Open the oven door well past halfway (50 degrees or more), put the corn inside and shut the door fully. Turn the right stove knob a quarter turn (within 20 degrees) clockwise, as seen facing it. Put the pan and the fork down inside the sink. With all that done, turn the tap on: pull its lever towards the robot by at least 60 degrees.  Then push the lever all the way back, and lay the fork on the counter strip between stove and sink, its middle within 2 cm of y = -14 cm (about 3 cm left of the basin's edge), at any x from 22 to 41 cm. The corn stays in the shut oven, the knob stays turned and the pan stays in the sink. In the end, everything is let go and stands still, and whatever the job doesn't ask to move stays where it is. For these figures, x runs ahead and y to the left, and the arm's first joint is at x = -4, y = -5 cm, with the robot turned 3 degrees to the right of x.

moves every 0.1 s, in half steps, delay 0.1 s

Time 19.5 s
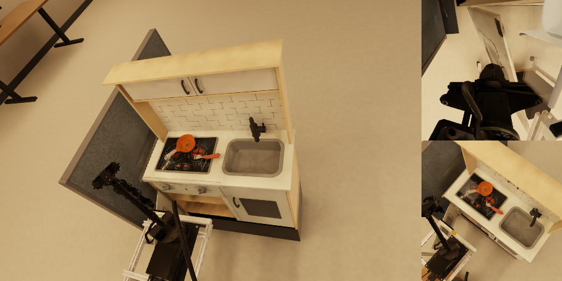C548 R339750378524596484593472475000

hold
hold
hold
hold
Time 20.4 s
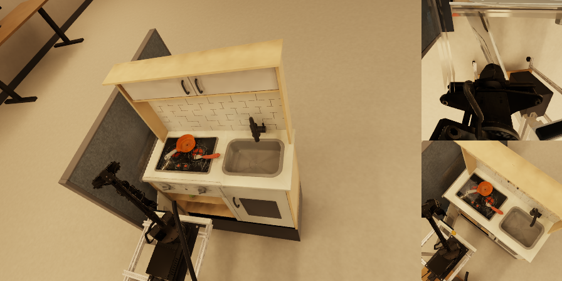C548 R345751375526595484593471478000

R595498507510502478500
R590498514523498477500
R588498515530490476500
R581498518532484477500
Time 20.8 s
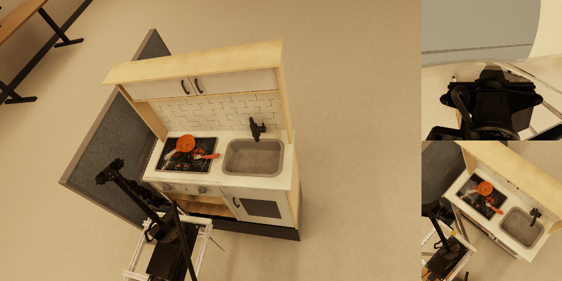C548 R363751378542591496588458478000

R578500521532482477500
R566500523527484479500
R558498523522488479500
R539498521515494487500
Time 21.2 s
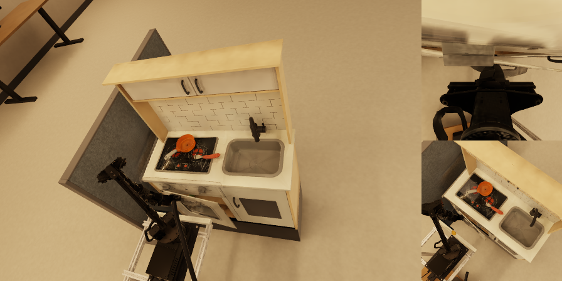C548 R375750384550583524586454479000

R524500524510498493500
R516498514506502496500
R512498503
R511496505
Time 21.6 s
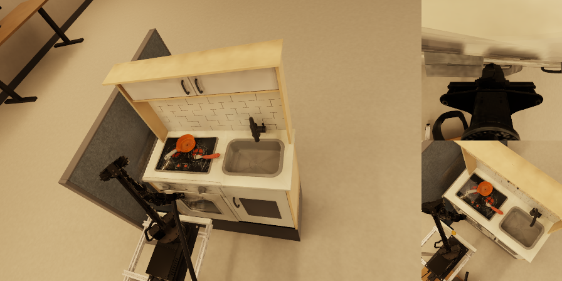C548 R378751386553580529585451480000

R509496504
R509496504
R512496503
R509496504
R507498503
R505498502
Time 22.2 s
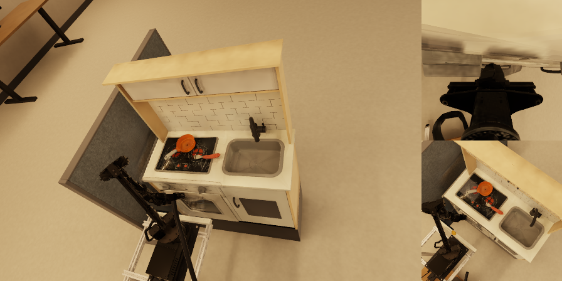C548 R379751386553580529585451480000

R504498502
hold
hold
hold
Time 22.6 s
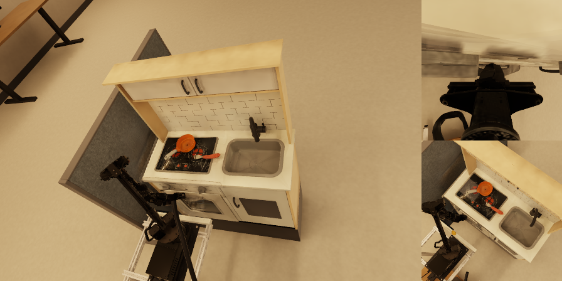C548 R379751386554579529584450480000

hold
R499494488492506494540
R497488472483512490540
R516484463480518471540
R533478460480518452526
R543476458477518444513
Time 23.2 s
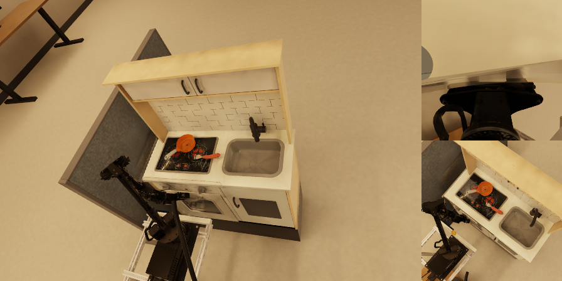C548 R385746382571569514570434472047

R546474459476518441500
R547472462472514440500
R547474464468510440500
R549482473467498442500
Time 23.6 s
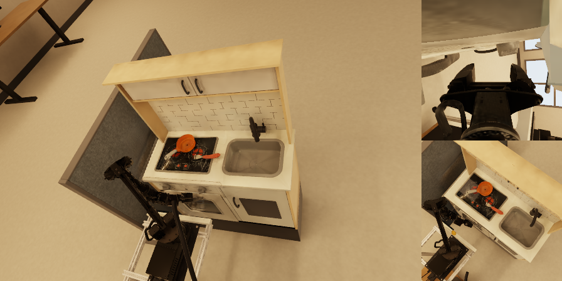C548 R396739376595531496529407478055

R551488483465488445500
R544492493469482460500
R535496500475480472500
R521500507483478484500
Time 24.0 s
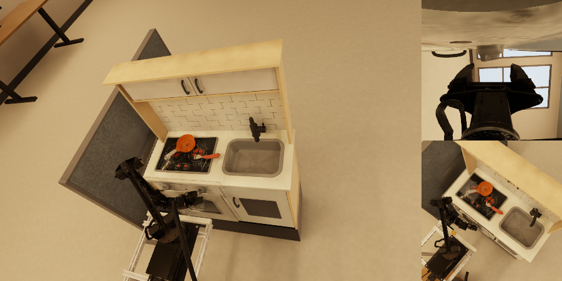C548 R406735375600494502494400497055

R512504512490480493500
R506504511492484499500
R503504508496488500500
R501504503497494501465
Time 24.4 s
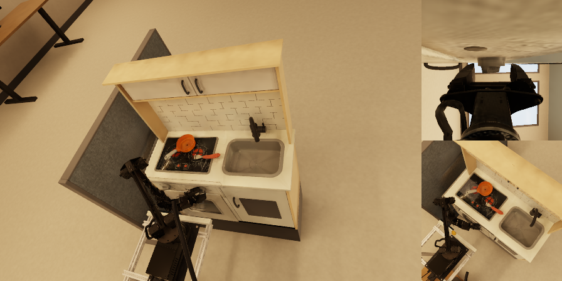C548 R408735378598488515488401501055

R500504496495498502465
R498502495495498502478
R497502497497498501483
R495502496497498501483
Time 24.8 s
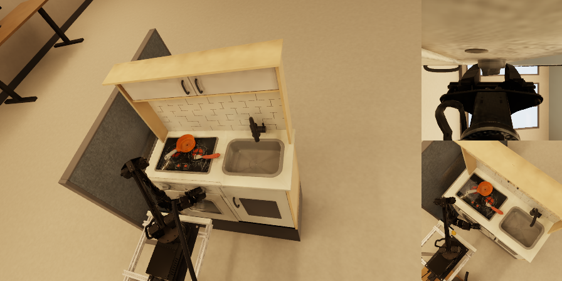C548 R409735379598488516488401501038

R495502496495498502483
R497502497
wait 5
R497502501506498520490
R494506504512498542490
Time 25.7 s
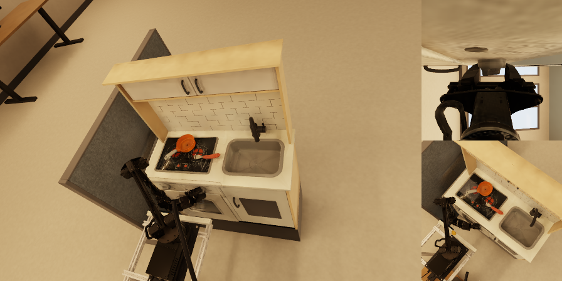C548 R409735379598490517490401501038

R496504500516502557490
R497504501518504563490
R497502501517504565490
R497502501517504565490
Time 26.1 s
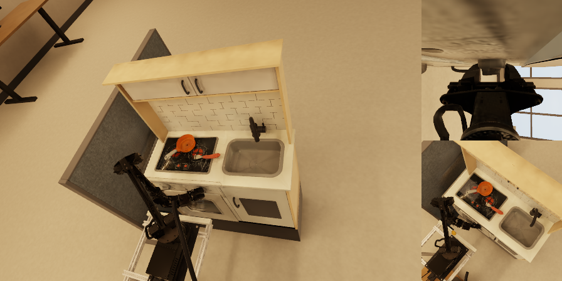C548 R409736379595526519528405491038

R496500500517506565490
R496500500517506565490
R496502498517504565490
R496500498517506565490
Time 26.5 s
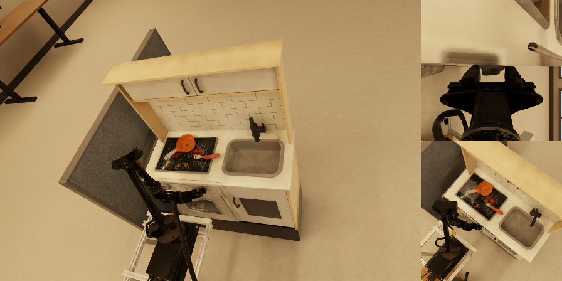C548 R408737379574563524567428481038

R499498497516506564490
R499498497517506565490
R502498496515508555490
R503496497510508546490
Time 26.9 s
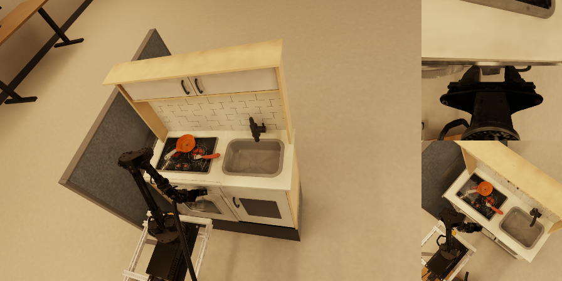C548 R407738379540586533591467475038

R503496497508506532490
R505496498505506518490
R505498498503504508519
R505498498501502503519
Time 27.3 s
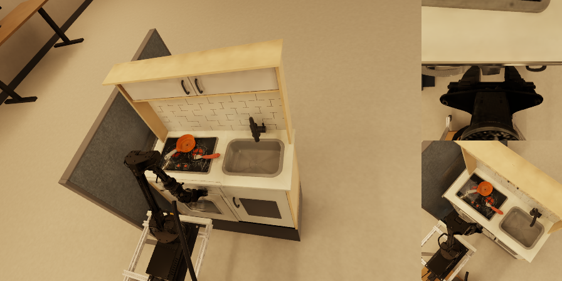C548 R406738379522591536596487475040

R504496500502502501514
R506496507
R504498506
R505498509
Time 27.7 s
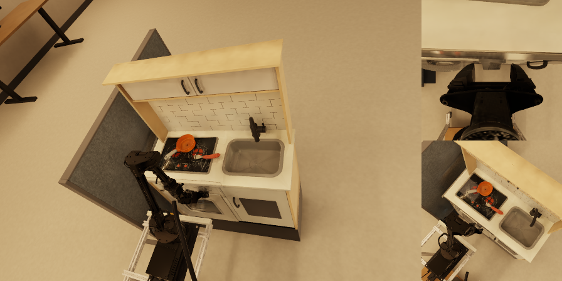C548 R406738378520591536596488476055

R504498506
R502498505
R501498503
hold
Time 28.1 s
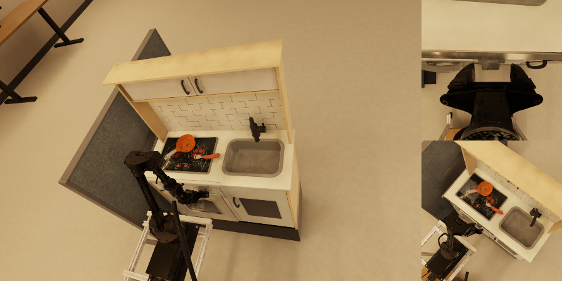C548 R406738378521591536596488475055

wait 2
R498500495494502499500
R497498488487504499500
R489492484488512501500
R484484486495522502500
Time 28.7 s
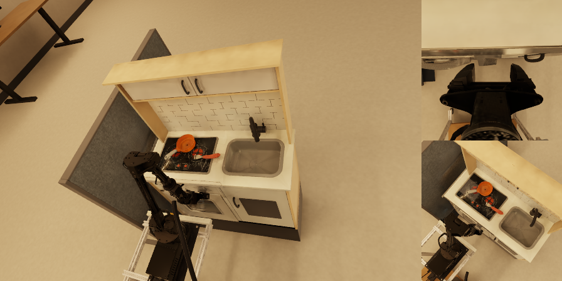C548 R407737375522593529594487469055

R472474490505540502500
R460468491515558505500
R456464485524566506485
R461460485529572504485
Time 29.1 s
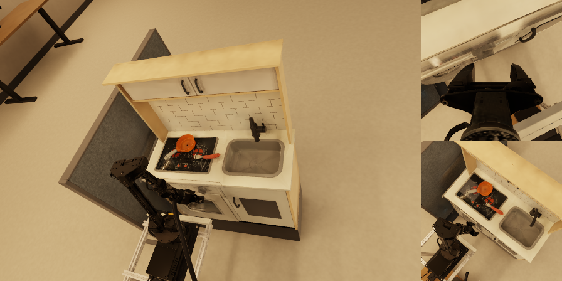C548 R402732373530592524574494433052

R461456494534582506491
R463452505540588509500
R464448512539590511500
R464446517538592512500
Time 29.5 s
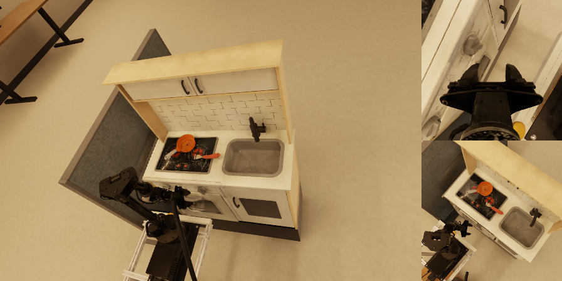C548 R397724369541589520513516402041

R460446522534594517500
R456446524528594521500
R458452541523598521500
R465458555520600520500
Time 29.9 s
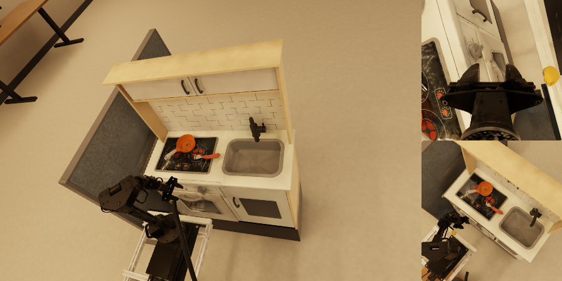C548 R390713373541591510443534425041

R473464576521602518500
R483468589521604518500
R487480604522602519500
R491490610522602519500
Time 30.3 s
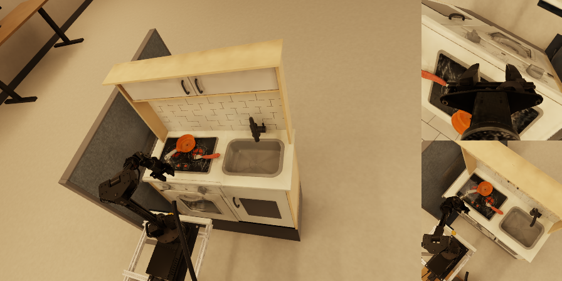C548 R383704390529596501405529492041

R495504620523602521500
R496518627525602522500
R503532606518586519500
R509542585512568518500
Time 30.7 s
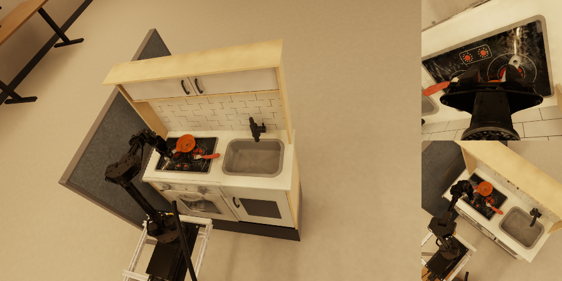C548 R381703413514599504423508563041

R506530546504536511500
R505516513499508502500
R499506502
R497504503
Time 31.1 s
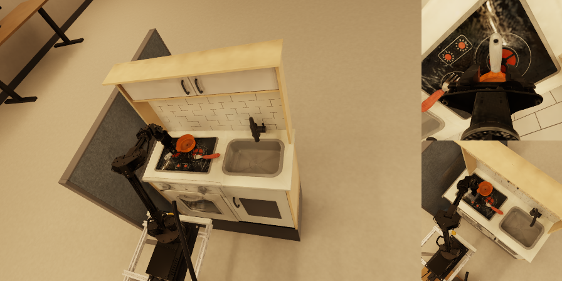C548 R382707421509599505439502579041

R497502501
R497502501
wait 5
R496522500
R492542499499502502500
R498544495
R508536492
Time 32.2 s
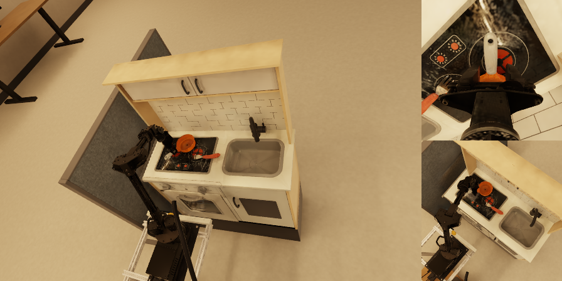C548 R382711423508599507440499580041

R507520494496500498460
R502508495496500498460
R501504494498500499474
R502504496498500499484
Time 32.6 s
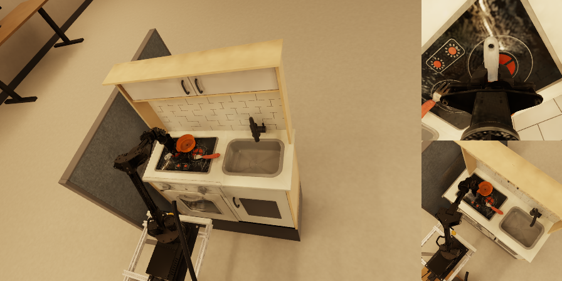C548 R382714423508599506440500580018

R502502496498500499484
R502502495498500499484
R500502496
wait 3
R511470500501498503490
R520440500502498505490
R559448495504498511490
R595458494510500513490
R630472483511508514490
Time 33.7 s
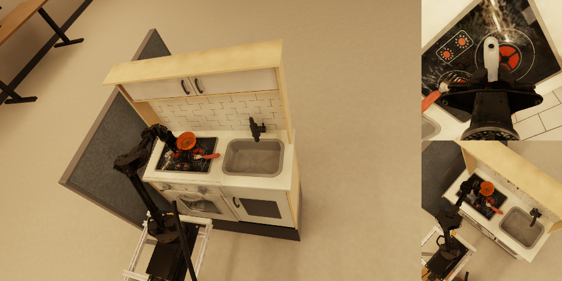C548 R387709422503600506437497578017

R650482472511510516490
R653484460511512516490
R654486454513516515490
R650486444514518508490
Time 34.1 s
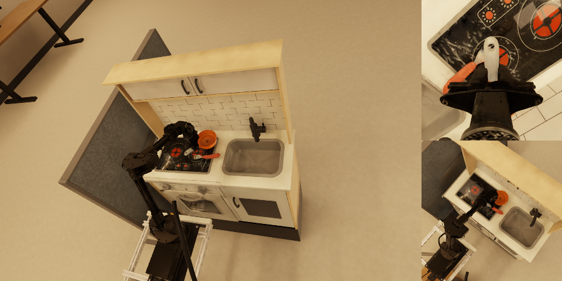C548 R413706415492599510440487579017

R649482439512520503490
R643496428505522498490
R641512418500522496490
R638534436493512486490
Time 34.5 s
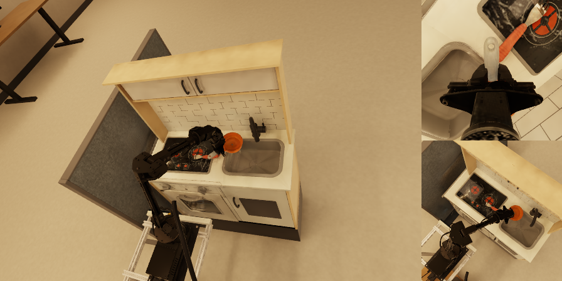C548 R440706403492598517449481584017

R635554457486504476490
R611576472483496479490
R590588485484492482490
R547586488489494491490
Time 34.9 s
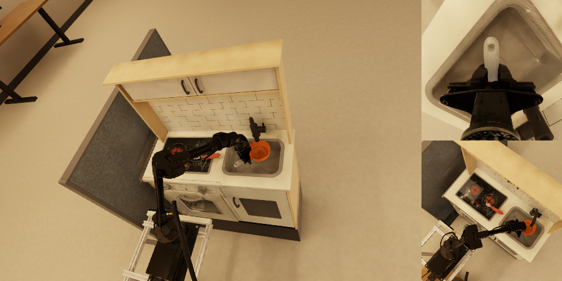C548 R463717395505600507450496587017

R512578492
R501556492
R502538495500498500490
R503518497500498500517
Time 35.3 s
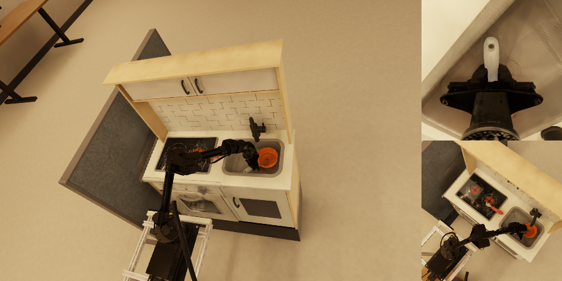C548 R467730395508600505449500586017

R504504500500498500517
R504500500500498500513
R504498500
R504498500
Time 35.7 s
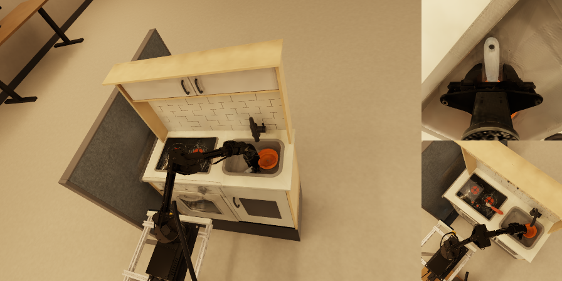C548 R467732395507600504449500586033

R504498500
R504498500
hold
hold
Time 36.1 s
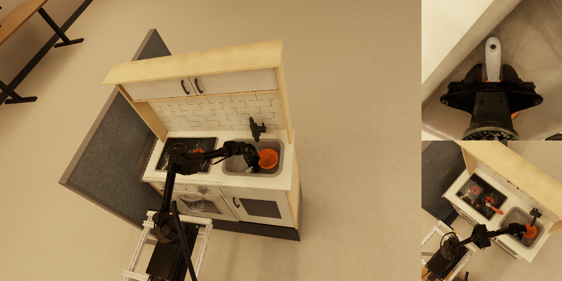C548 R467732394507600504449500586033

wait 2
R504466506502498496507
R508432512502496495507
R495424515502502496500
R488418523504508495500
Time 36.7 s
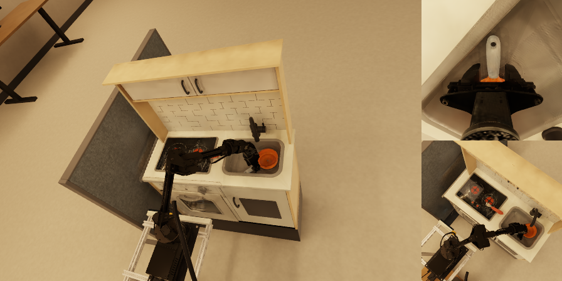C548 R467727394507600504448500586039

R448436528500526500500
R412450536498538505500
R386454546497542507500
R373456551499546508500
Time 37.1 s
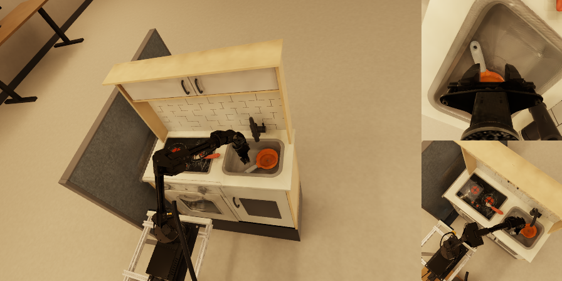C548 R457715399506600503471499596039

R368460551499546506500
R368464547500544504500
R388484540503534503500
R409500532504526502500
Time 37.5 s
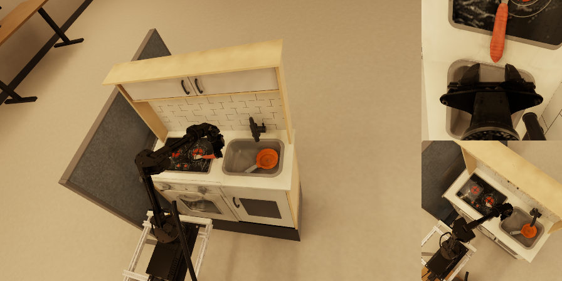C548 R434709407502600501507499600039

R448502519502514501500
R479498508
R493496506
R498496505
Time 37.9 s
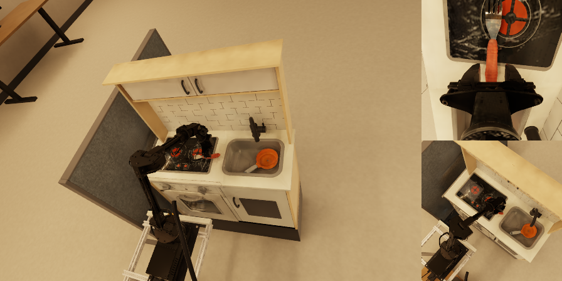C548 R424710410500600499514501599039

R498496504
R498496504
R499496502
hold
hold
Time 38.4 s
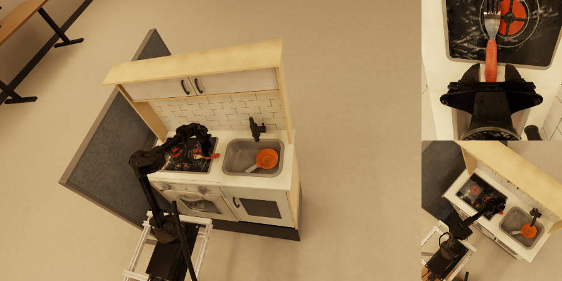C548 R424710410501600500515500599039

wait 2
R498524499497500501500
R499550497
R498546495
R495542491494498504500
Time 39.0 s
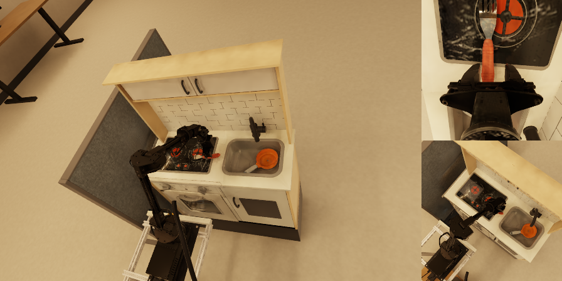C548 R425713411501600502516498599039

R497522497497498503461
R499510497497498501461
R499506497497498501476
R499506497497498501481
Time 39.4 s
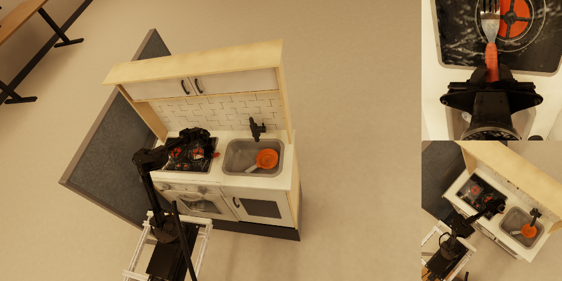C548 R424717410500600501516499599020

R499506497497498501481
R499506497497498501481
R499504497
R499504497
R499504497
hold
R513474499499494497490
R529448500500488496490
R558460502501470494490
R587478506501452492490
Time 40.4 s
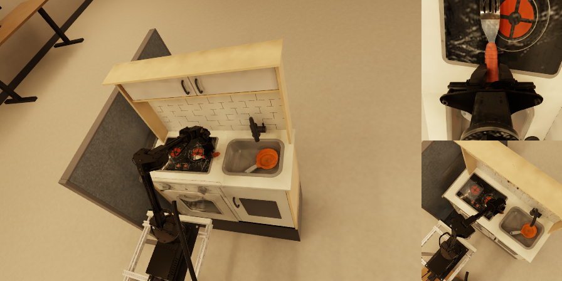C548 R426714410500600499506501600020

R618482500497434492490
R636484494493420490490
R624484491494426493490
R606482488495434498490
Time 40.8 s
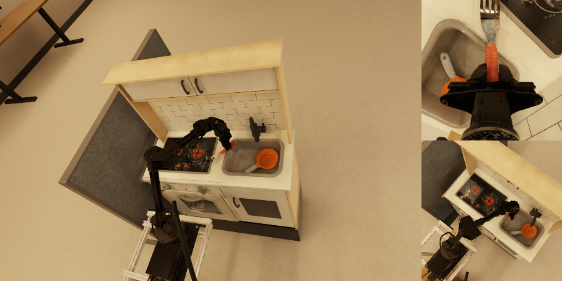C548 R448710412508600499452504588020

R569508493500454504490
R542536499504474511490
R516576498502486514490
R502604496501496512490
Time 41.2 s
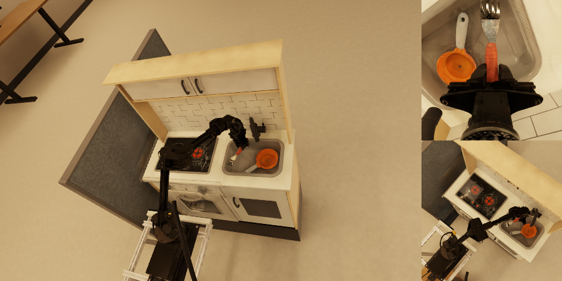C548 R460715411504600500426503567020

R500592496499498506490
R498570495
R502544496
R501528498
